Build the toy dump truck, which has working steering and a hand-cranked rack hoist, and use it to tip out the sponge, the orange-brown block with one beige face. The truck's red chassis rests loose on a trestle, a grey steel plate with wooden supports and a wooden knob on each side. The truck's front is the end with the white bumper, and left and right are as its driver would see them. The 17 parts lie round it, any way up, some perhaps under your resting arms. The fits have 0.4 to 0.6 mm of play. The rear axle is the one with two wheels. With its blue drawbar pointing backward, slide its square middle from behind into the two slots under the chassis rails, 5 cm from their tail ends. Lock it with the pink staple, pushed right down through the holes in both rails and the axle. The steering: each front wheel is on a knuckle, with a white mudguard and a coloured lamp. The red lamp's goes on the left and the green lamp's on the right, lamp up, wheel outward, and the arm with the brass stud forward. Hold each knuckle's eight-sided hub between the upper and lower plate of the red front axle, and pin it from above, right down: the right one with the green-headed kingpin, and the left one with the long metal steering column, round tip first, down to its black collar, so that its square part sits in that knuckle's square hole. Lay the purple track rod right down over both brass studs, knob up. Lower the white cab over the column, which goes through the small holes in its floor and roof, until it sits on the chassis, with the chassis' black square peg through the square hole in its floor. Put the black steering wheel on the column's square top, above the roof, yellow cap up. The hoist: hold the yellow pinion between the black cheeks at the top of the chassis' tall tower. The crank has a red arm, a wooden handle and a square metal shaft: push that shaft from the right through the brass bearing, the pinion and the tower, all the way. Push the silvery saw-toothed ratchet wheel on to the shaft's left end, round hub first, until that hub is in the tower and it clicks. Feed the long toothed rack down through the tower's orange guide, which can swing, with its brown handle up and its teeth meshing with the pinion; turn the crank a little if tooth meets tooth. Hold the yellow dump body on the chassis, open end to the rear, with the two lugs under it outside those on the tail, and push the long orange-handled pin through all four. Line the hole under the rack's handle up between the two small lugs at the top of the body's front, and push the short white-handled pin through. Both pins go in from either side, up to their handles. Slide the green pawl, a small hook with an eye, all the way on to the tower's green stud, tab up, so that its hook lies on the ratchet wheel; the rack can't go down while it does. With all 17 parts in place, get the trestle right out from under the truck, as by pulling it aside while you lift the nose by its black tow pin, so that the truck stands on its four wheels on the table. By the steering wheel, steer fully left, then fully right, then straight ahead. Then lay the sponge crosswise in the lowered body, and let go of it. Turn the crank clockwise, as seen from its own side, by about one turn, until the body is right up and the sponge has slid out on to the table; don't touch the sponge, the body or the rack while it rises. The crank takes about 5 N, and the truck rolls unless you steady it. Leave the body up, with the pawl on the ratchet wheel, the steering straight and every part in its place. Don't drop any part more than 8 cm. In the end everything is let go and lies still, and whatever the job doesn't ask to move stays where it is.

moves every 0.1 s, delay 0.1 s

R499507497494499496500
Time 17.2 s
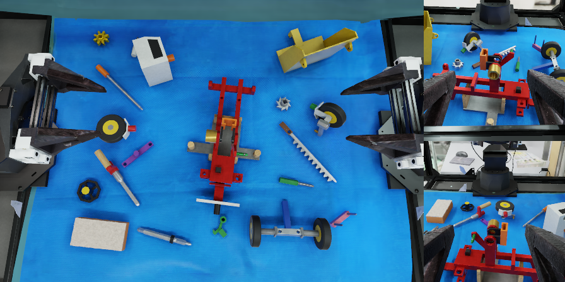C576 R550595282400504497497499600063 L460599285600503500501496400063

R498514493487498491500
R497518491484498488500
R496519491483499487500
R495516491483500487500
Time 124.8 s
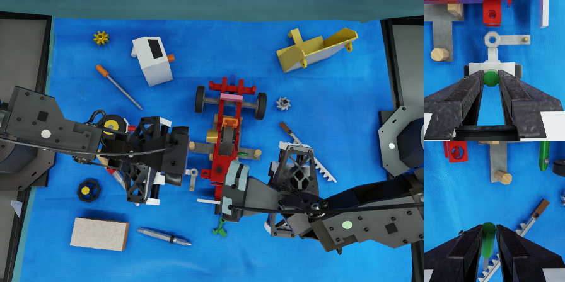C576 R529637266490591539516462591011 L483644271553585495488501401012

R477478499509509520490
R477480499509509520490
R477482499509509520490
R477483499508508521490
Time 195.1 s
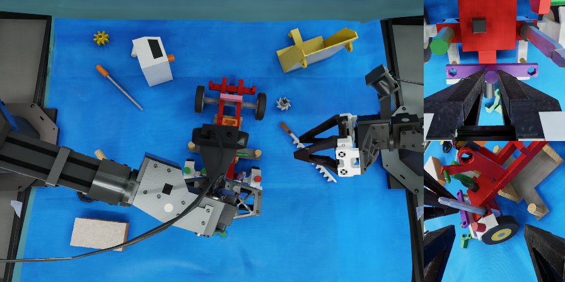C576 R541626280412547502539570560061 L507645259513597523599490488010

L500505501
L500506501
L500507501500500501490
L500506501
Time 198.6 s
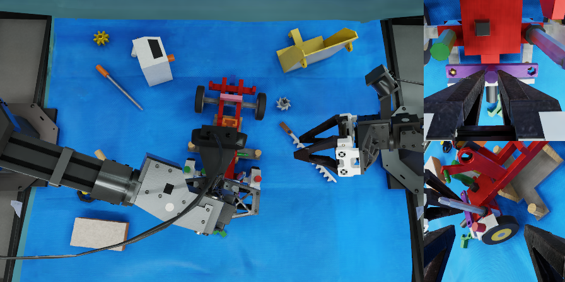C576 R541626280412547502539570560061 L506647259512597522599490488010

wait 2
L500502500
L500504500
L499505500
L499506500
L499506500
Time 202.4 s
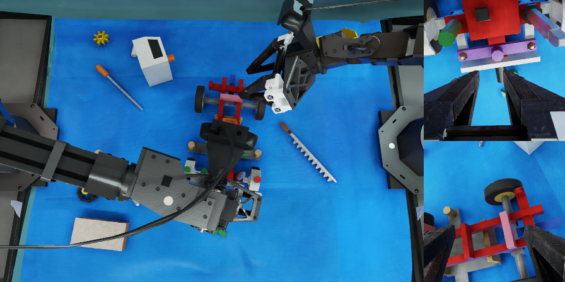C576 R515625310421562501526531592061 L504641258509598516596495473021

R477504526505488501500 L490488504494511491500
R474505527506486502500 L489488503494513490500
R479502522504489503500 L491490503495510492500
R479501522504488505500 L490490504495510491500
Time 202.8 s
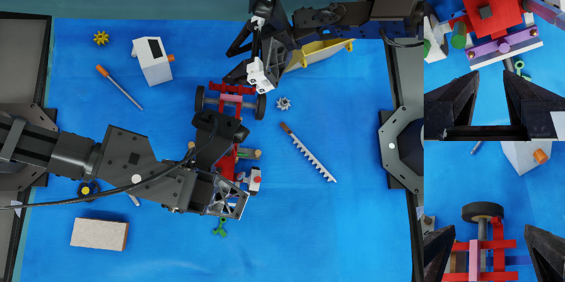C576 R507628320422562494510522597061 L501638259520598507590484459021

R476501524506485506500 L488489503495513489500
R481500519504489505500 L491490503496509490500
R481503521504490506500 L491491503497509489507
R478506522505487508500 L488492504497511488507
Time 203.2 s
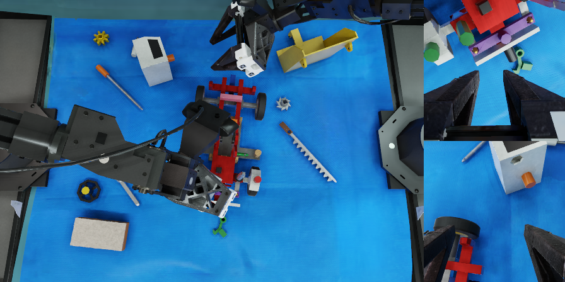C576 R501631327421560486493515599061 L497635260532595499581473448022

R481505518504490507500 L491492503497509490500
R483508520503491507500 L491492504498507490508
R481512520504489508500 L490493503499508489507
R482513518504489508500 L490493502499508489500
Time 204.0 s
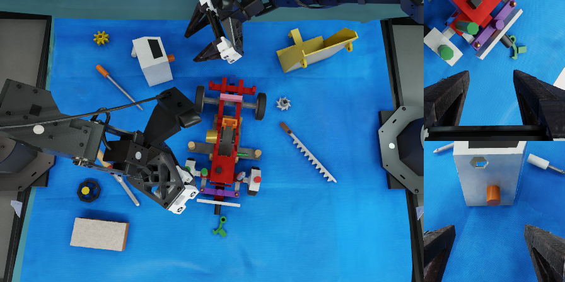C576 R489648340420552471466501594061 L490630262556582488555452431039

R489493497499500503500 L488494504503508485507
R491491496499500503500 L487491505505509482510
R493490497 L486491505506508481506
R494489495 L486492505507508482508
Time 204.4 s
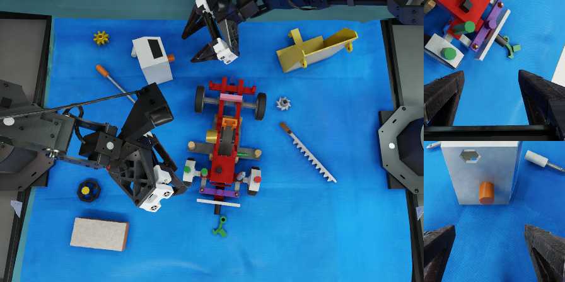C576 R488650341420552470465500594061 L486627264569571485537448423049

R494487496 L486493504508508482506
R495487496 L486494503508507482507
R495487496 L486493504509506482505
R496489496 L485493503510505482505
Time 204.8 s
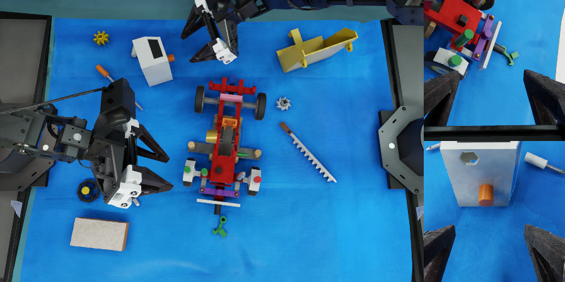C576 R487650340420551470465501594061 L482624266582555485518451415058

R497490497 L484494501511506483500
R498491499 L485494501513505483500
R499493501 L485494501513504483500
R499494501 L485494502513503484500
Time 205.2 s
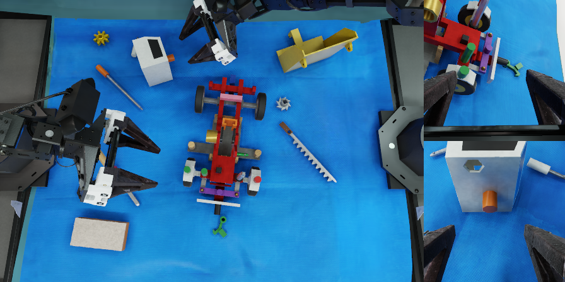C576 R487649339419550469465501594061 L477620268592538487502463407062

R500496501 L485495503514502485500
R500498500 L490499500509501491500
L491500500508501492500
L491501501509501492500
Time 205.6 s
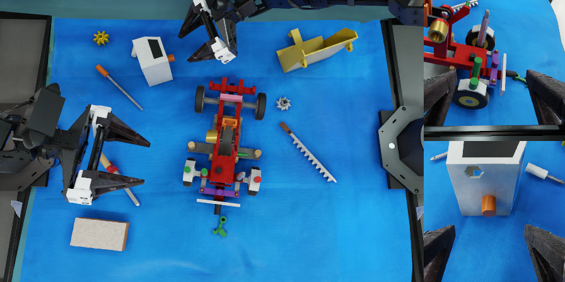C576 R486647340419550469465500594061 L473617269597524490495478403062

L490501501509501492500
L493502500506500495500
L493503500506500496500
L493502500507500495500
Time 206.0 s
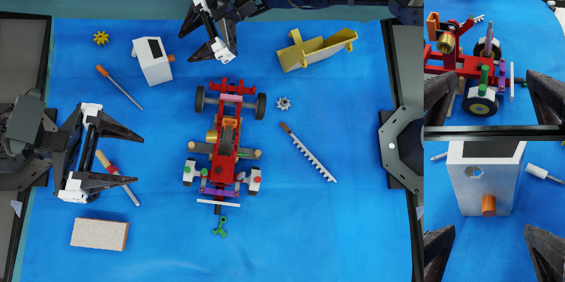C576 R486647340419550469465500594061 L471615270598515492493487401062

L492502501508500495500
L492502501508500495500
L494503500505500497500
L496505499
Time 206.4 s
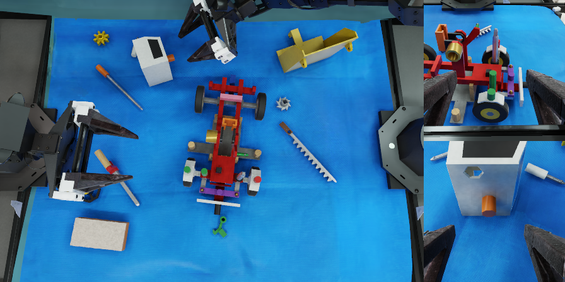C576 R486647340419550469465500594061 L469614271599509493493497400062

L498507499
L498507498
L498507498
L499506498
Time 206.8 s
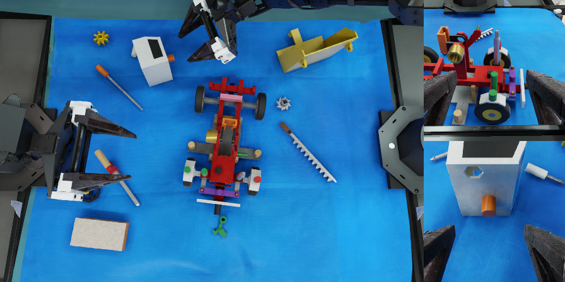C576 R486647340419550469465500594061 L468614271599508493494498400062

L500505499
L500503500
L500502500
hold
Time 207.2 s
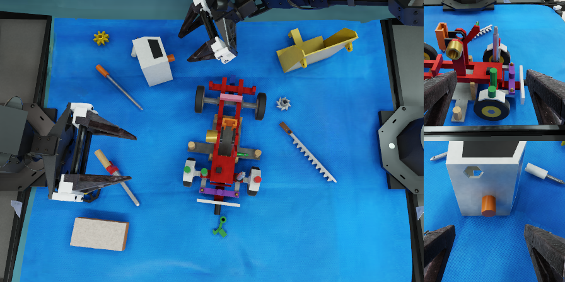C576 R486647340419550469465500594061 L468615271599509493493498400062

hold
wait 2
R493504497500500500465
R487508495500500499465
R483510494500501499478
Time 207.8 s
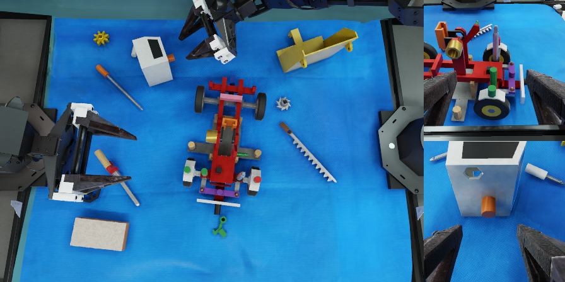C576 R485647339418549470465500594039 L468615271599509493493498400062

R488512495
R490513497
R491513499
R491513499
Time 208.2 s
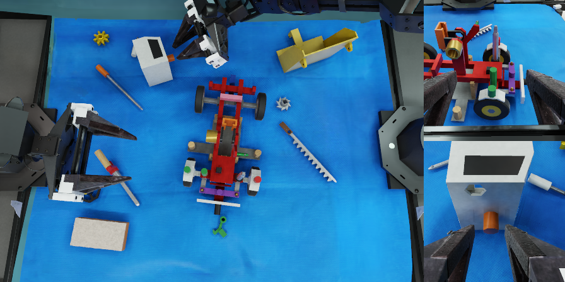C576 R481648337419550470465499594027 L468615271599509493493498400062

R491513498
R492512499
R492512499
R492512498
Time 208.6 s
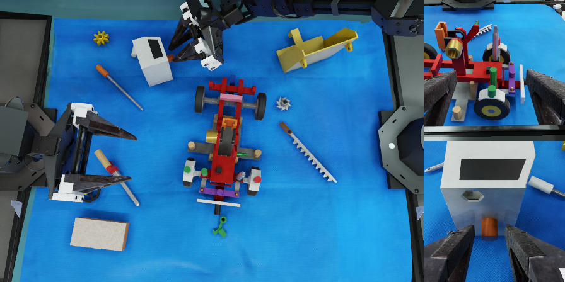C576 R479650337419550470465499594027 L468615271599509493493498400062

R495510499
R497509500
R498508500
R498508501
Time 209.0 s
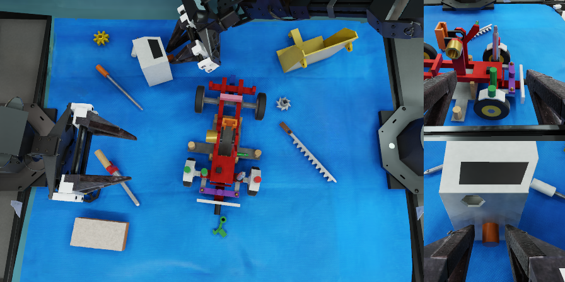C576 R478651336419550470465499594027 L468615271599509493493498400062

R499508501
R499508501
R499506501
R499504500
hold
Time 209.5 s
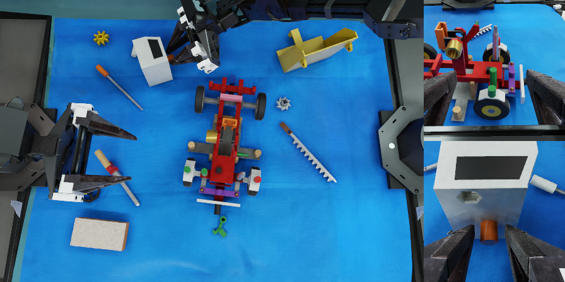C576 R477652336419550470466500594027 L468615271599509493493498400062

hold
hold
hold
R500500500500500500473
R500500500500500501473
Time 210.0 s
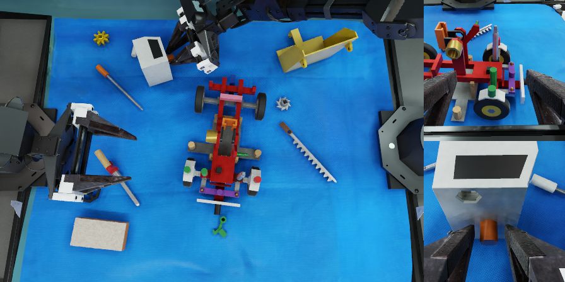C576 R477652336419550470466500594020 L468615271599509493493498400062

R500500500500500500486
R501500500500499500486
R501501500500499500486
hold
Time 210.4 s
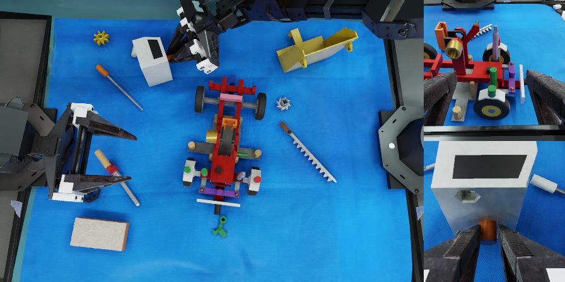C576 R477653336419550470466500594014 L468615271599509493493498400062

hold
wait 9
R500483500
R501466499502500501490
R503450493508496503490
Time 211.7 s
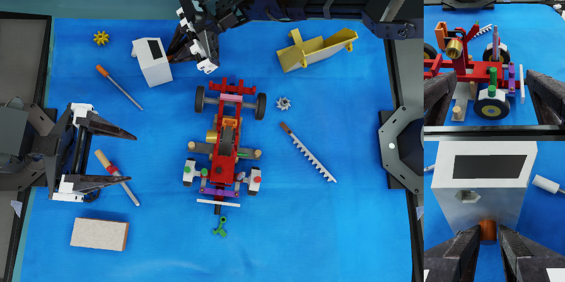C576 R477652336420551469465501594015 L468616271599509493493498400062

R504437487514491506490
R506440481517488506490
R507447475518487505490
R508454474518487504490
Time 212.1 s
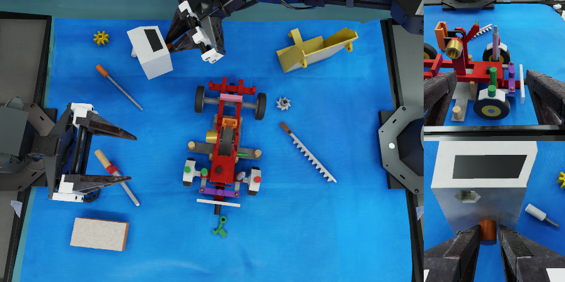C576 R479636333420552469456485589015 L468616271599509493493498400062

R508457474518486504490
R508462475518486504490
R508463476519487504490
R509466476519487504490
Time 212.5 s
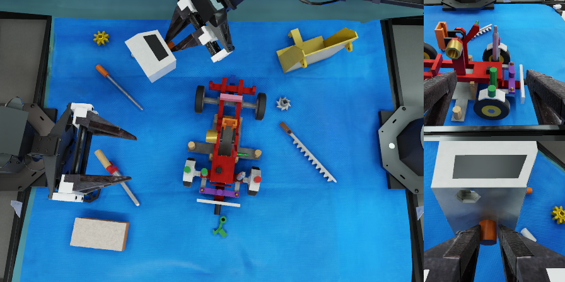C576 R482625326423556468443465575015 L468615271599509493493498400062

R509467475519487504490
R509471475518487503490
R509472475518487502490
R509476475518486502490
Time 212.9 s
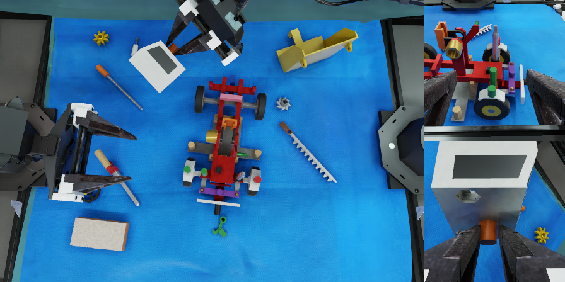C576 R485616319427560469434448555015 L468615271599509493493498400062

R509477475518486502490
R509478475518486502490
R509480476518486502490
R509481476518486502490
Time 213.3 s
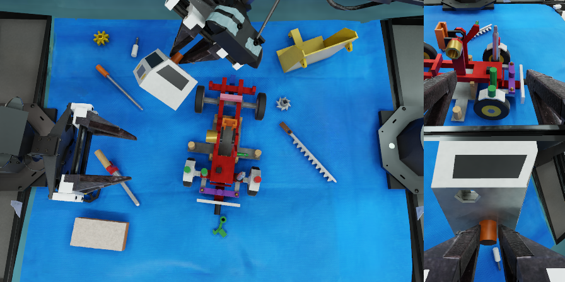C576 R488611312432567470427438530015 L468615271599509493493498400062

R509481475518486502490
R508481476518486503490
R508482476517486503490
R509481476517487503490
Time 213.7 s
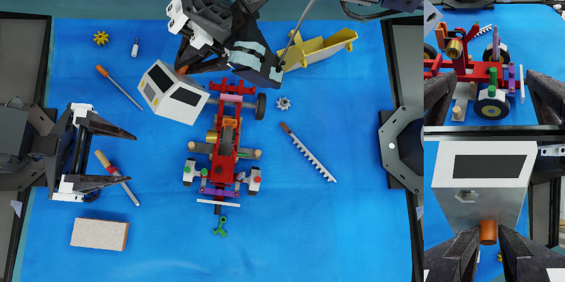C576 R491607305436572473425434502015 L468615271599509493493498400062

R509482476517487502490
R509483475517486502490
R509483476518485503490
R508482476518486503490
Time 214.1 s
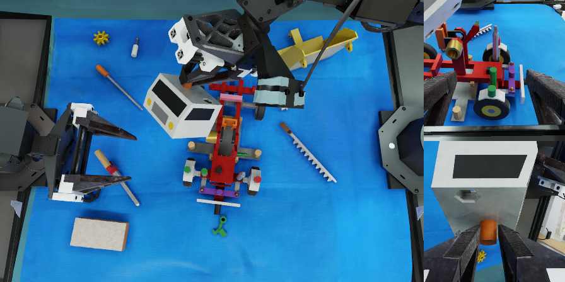C576 R495603298439576477428435475015 L468615271599509493493498400062

R508481476518486504490
R508481476517486504490
R508481477517486504490
R508484477518485503490
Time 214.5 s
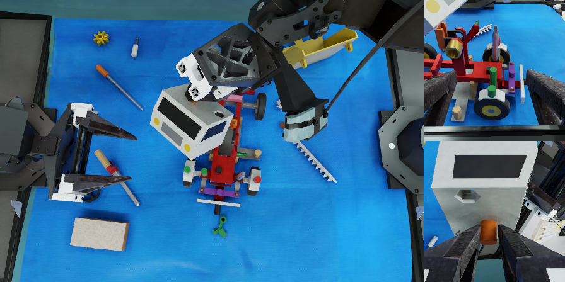C576 R497599291441579483436441450015 L468615271599509493493498400062

R508486477518485503490
R508488476517485502490
R508489476517486502490
R508492477517486502490
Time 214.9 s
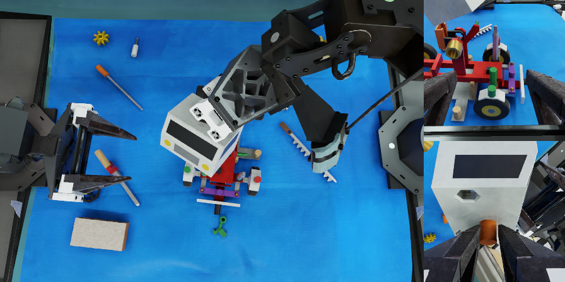C576 R501596284443581489448454428015 L468615271599509493493498400062

R507493477518485502490
R508499478518485500490
R509503478518485499490
R509508478518485498490
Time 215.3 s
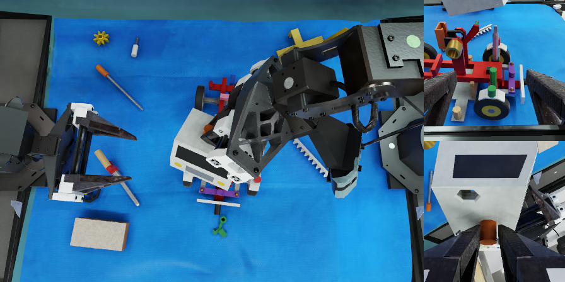C576 R503595277444583496463471412015 L468615271599509493493498400062

R509511479518485498490
R508515481516486497490
R507517483514488497490
R506516487512490497490
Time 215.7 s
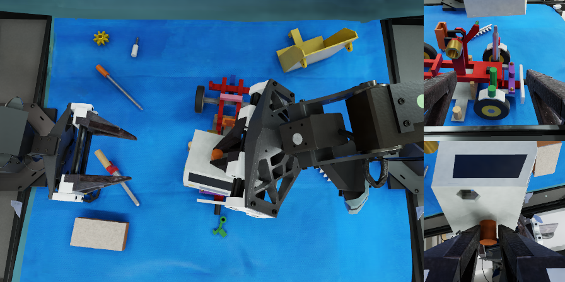C576 R505598270446584503479489403015 L468615271599509493493498400062

R503513492508493497490
R501514495505496497490
R500516497504497497490
R500516498504497498490
